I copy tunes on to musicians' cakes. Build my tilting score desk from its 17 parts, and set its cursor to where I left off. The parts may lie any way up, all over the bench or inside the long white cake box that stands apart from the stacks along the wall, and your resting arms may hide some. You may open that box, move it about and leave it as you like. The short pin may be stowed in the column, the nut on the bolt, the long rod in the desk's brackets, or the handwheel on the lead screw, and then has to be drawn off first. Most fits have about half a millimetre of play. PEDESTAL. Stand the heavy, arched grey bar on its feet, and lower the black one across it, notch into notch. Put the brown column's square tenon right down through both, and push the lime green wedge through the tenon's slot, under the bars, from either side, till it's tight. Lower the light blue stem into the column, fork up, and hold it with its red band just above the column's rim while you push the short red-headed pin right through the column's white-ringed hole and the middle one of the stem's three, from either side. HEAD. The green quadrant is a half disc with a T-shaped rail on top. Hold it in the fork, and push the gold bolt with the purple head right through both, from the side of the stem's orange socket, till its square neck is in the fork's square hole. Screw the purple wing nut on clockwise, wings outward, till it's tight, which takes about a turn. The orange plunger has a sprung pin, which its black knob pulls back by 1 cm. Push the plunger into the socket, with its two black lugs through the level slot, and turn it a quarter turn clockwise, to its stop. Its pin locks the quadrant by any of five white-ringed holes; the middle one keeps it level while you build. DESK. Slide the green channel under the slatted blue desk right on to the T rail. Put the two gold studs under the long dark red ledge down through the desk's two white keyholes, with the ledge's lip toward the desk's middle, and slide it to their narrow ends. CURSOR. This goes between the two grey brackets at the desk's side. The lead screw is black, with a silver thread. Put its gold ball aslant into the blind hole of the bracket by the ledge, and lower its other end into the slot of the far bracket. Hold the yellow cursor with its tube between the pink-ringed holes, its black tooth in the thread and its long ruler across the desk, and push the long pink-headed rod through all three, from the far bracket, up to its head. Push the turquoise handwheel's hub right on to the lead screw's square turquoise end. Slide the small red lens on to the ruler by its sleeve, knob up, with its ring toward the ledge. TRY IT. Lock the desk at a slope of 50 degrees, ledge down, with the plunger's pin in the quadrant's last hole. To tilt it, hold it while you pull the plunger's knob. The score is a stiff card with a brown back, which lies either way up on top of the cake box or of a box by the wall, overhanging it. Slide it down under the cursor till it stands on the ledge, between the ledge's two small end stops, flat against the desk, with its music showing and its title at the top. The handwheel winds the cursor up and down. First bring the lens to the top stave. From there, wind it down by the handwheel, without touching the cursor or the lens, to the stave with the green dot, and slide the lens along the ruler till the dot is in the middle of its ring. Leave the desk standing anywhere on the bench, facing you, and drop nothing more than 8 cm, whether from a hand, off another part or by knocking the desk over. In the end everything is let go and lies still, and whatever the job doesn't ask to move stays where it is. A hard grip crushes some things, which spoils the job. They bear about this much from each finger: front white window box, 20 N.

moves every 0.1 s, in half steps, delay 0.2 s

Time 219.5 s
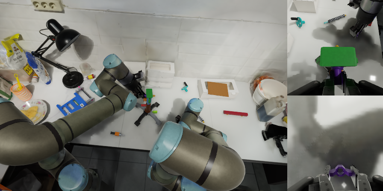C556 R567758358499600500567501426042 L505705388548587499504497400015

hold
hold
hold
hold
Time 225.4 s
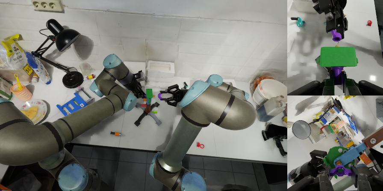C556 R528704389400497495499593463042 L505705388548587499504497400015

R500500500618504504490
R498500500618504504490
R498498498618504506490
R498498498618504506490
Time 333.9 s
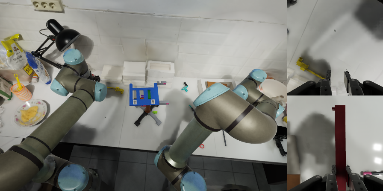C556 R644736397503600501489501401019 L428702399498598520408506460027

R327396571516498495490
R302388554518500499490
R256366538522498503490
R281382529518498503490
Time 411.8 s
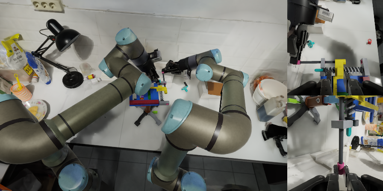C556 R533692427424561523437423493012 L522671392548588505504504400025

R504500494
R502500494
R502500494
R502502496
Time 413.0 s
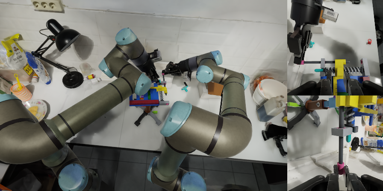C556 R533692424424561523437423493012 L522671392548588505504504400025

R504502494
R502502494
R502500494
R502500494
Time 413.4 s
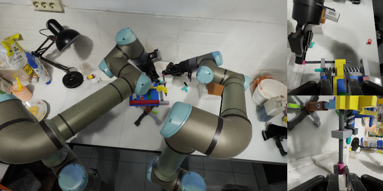C556 R533692423424561523437423493012 L522671392548588505504504400025

R504500494
R502500494
R502500496
R502500496
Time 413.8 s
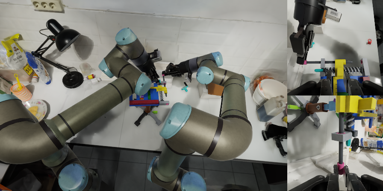C556 R533692422424561523437423493012 L522671392548588505504504400025

R502502494
R504502494
R502502494
R504500494
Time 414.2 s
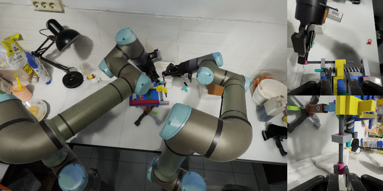C556 R533692421424561523437423493012 L522671392548588505504504400025

R502500494
R502500494
R502502496502498500490
R502500494
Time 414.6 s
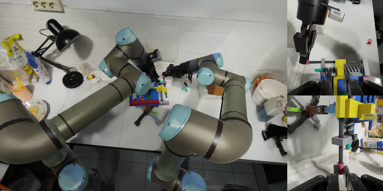C556 R533692420424561523437423493012 L522671392548588505504504400025

R504500494
R502500494
R502502496
R502500496
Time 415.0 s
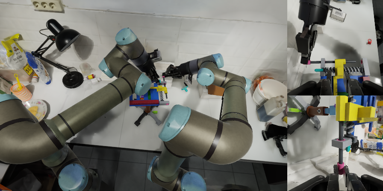C556 R533692419424560523437423492012 L522671392548588505504504400025

R502500496
R502500494
R502502494
R504500494
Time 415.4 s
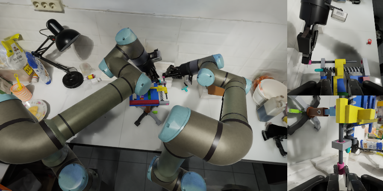C556 R533692418424560523437423492012 L522671392548588505504504400025

R504500494
R502500494
R502502494
R502502494
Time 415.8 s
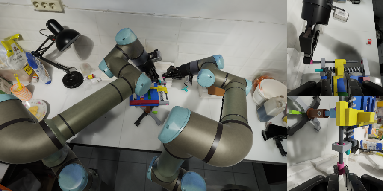C556 R533692417424560523437423492012 L522671392548588505504504400025

R502500494
R502500496
R502500496
R504502496
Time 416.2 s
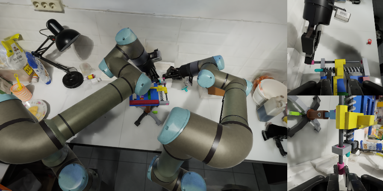C556 R533692416424560523437423492012 L522671392548588505504504400025

R502502494
R502502494
R502500494
R504500496
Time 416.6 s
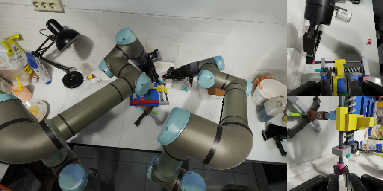C556 R533692415424560523437423492012 L522671392548588505504504400025

R504500496
R502500496
R502500494
R502502494
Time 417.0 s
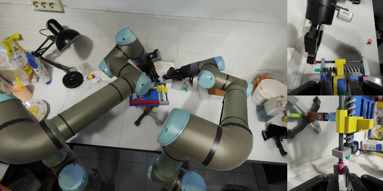C556 R533692414424560523437423492012 L522671392548588505504504400025

R502502494
R502502494
R502500496
R504500496
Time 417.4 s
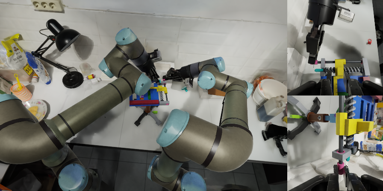C556 R533692413424560523437423492012 L522671392548588505504504400025

R502500496
R502502494
R502502494
R502502494
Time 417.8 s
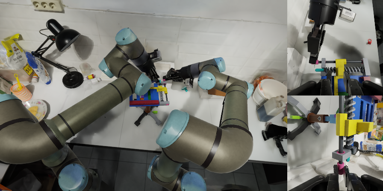C556 R533692412424560523437423492012 L522671392548588505504504400025

R502500494
R502502494
R504500496
R502502496
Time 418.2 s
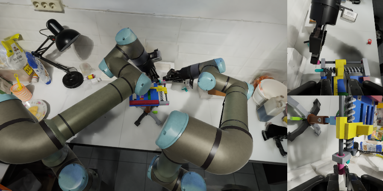C556 R533692411424560523437423492012 L522671392548588505504504400025

R502500496
R502502494
R502500494
R502502494
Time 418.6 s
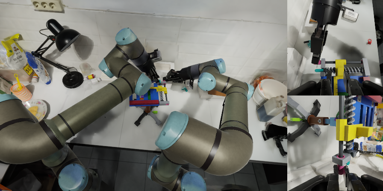C556 R533692410424560523437423492012 L522671392548588505504504400025

hold
hold
hold
hold
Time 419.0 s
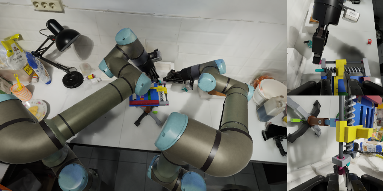C556 R534692410424560523437423492012 L522671392548588505504504400025

R502500500500500500514
R502500500500500500511
R502500500500500500511
hold
hold
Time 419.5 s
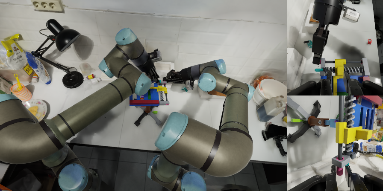C556 R534692410424560523437423492024 L522671392548588505504504400025

R500498500
R506494500
R512490497
R522482495
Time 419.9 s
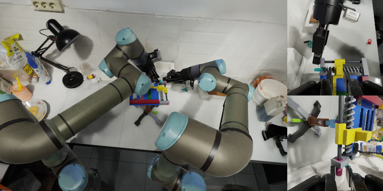C556 R534692409424560523437423492023 L522671392548588505504504400025

R528476491
R537444488500500500540
R541416488500500500540
R528434493500500500540
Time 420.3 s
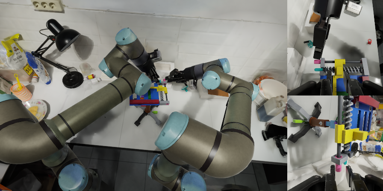C556 R539687408424560523437423492024 L522671392548588505504504400025

R510474498500500500536
R500502498500500500522
R500502500500500500509
hold
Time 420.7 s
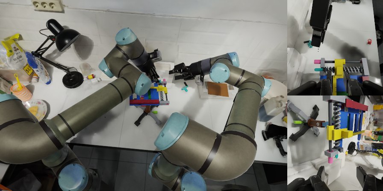C556 R542679407424560523437423492072 L522671392548588505504504400025

hold
R504508504502498496500
R519532517507492488500
R538568536515482475500
R559604555520472465500
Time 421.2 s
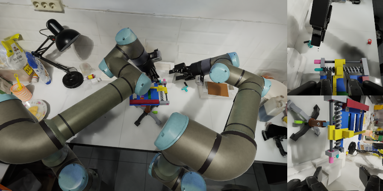C556 R544681408425562523435425490072 L522671392548588505504504400025

R574628570524464455500
R586646582527460449500
R594654587527458445500
R597656591527460443500
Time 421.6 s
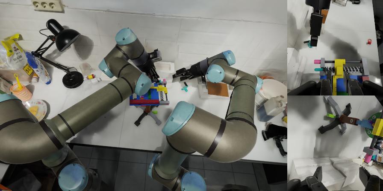C556 R556703420440577519422448465072 L522671392548588505504504400025

R593646590525462445500
R584632582521464449500
R571610569516470455500
R555584551512478465500
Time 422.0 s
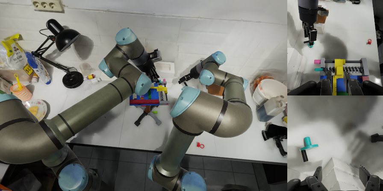C556 R574730436465591521422484440072 L522671392548588505504504400025

R534552532507486480500
R515522513504494492500
R502504504
hold
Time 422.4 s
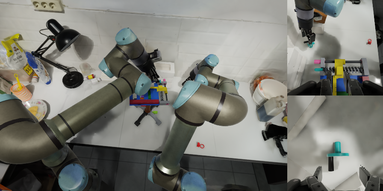C556 R582741443478595523427500431072 L522671392548588505504504400025

hold
hold
R500510498506500504500
R504522496512500509500
R508530494517500513500
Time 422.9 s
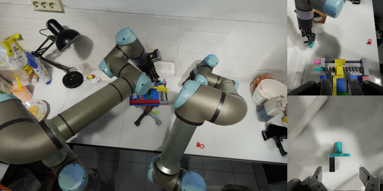C556 R581742443478594524427500431072 L522671392548588505504504400025

R508526494515500511500
R506528494512500509500
R506530494515500511500
R508534492517502513500
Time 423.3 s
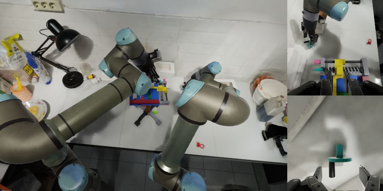C556 R582746442471590533427502431072 L522671392548588505504504400025

R506530492515502511500
R500528500508500506500
R492528508
R493526510
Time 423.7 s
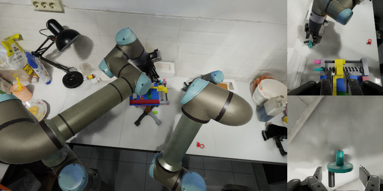C556 R583751441466584541427503432072 L522671392548588505504504400025

R492520508
R494518508
R492516508
R494514506
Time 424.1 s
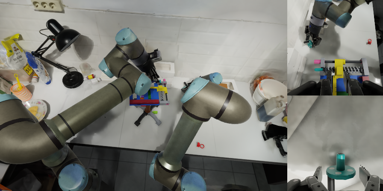C556 R582755443465584541427503432072 L522671392548588505504504400025

R496510504
R498508502
R500504502
hold
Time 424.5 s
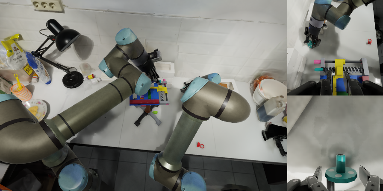C556 R581757444465584541427503432072 L522671392548588505504504400025

R500502500498500500460
R500504498498500500460
R500502500500500500460
R500502500500500500460
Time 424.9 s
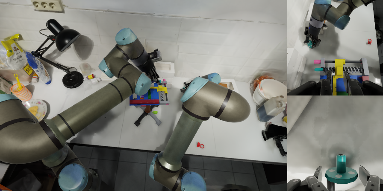C556 R581757444466585541427503432057 L522671392548588505504504400025

R500502500500500500460
R500502498498500500460
hold
hold
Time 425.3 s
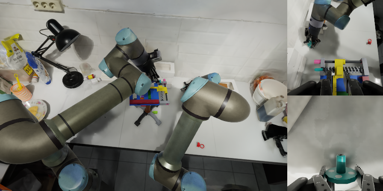C556 R581757444465584541427503432057 L522671392548588505504504400025

hold
hold
R500492498
R500484498
R500444500
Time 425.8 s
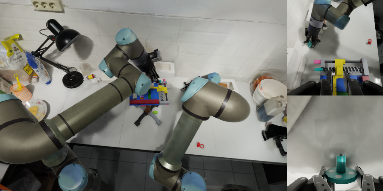C556 R581757444465585541427503432057 L522671392548588505504504400025

R500410502
R502386502
R500390502
R500390502
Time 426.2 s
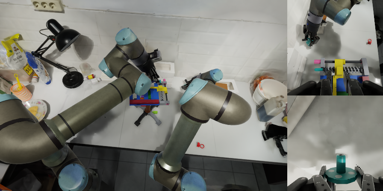C556 R581744444465585540427502432057 L522671392548588505504504400025

R500390500
R500390500
R502390500
R502390502
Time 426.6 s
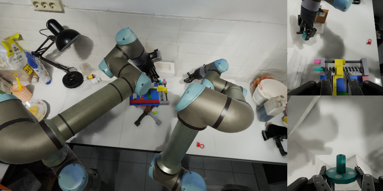C556 R581725444465585540427502432057 L522671392548588505504504400025

R500390500
R500390500
R500390500
R502428500
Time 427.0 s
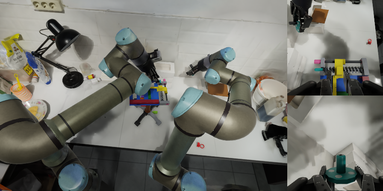C556 R581705444465585540427502432057 L522671392548588505504504400025

R502466500
hold
hold
hold
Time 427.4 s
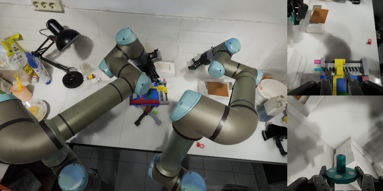C556 R581696444466585540427503432057 L522671392548588505504504400025

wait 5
R486502497496502506490
R447508489485508519490
R397514475468516538490
R350516459451522553490
R327512444437526559490
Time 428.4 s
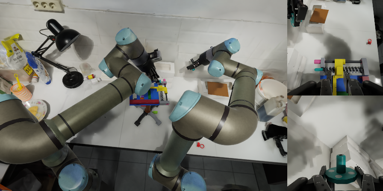C556 R573697442458584535424489436057 L522671392548588505504504400025

R317502435427528558490
R326490433422530552490
R347482436424528544490
R381480448438522533490
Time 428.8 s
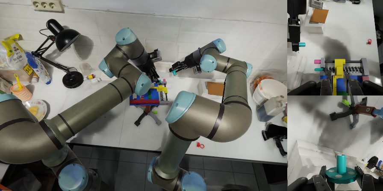C556 R541697430433573510429439466057 L522671392548588505504504400025

R424486466459512520490
R467494486482506509490
R492500496
hold
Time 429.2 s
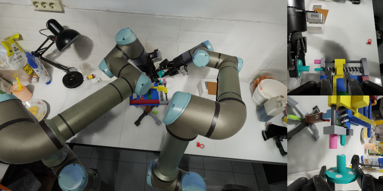C556 R525694423422563497437422494057 L522671392548588505504504400025

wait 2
R500502498
R500502496
R500500494500500502490
R500500494
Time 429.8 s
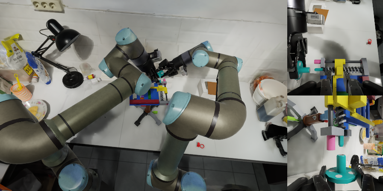C556 R525695423422563497437422494057 L522671392548588505504504400025

R500500494
R500500494500500502490
R502500496
R502500494
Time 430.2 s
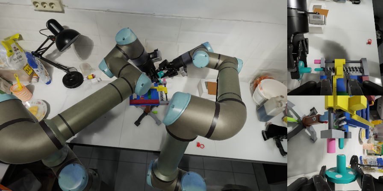C556 R524695422422562497438422494057 L522671392548588505504504400025

R502500494
R500500494500500502490
R500500494
R500500494
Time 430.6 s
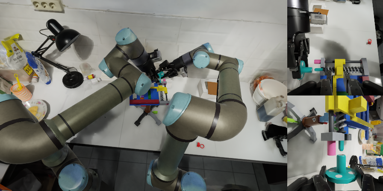C556 R525695421421561497439421494057 L522671392548588505504504400025

R502500494498500502490
R502500494
R500500494
R500500496
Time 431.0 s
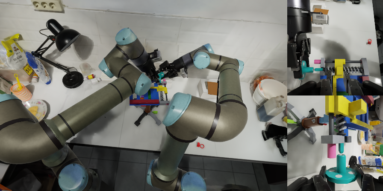C556 R525694420420560497440420495057 L522671392548588505504504400025

R500500496
R500500496
R500500494
R502500494
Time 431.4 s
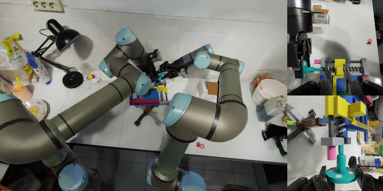C556 R525695419420560497440420495057 L522671392548588505504504400025

R502500494
R500502494
R500502494
R500502494
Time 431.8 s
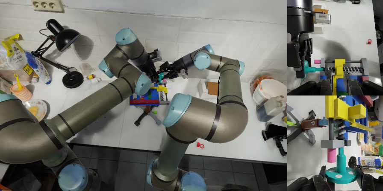C556 R525695418420560497440420495057 L522671392548588505504504400025

R502500494
R502500494
R502500494
R500500494
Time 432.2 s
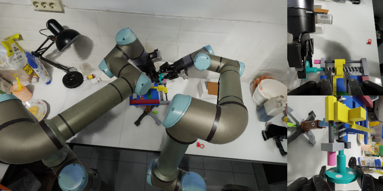C556 R525695417420560497440420495057 L522671392548588505504504400025

R500500494
R500502494
R502502492
R502502496
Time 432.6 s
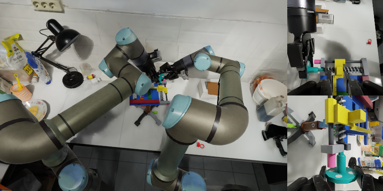C556 R525695416420560497440420495057 L522671392548588505504504400025

R502500496
R500500496
R500500494
R500500494
R500502494
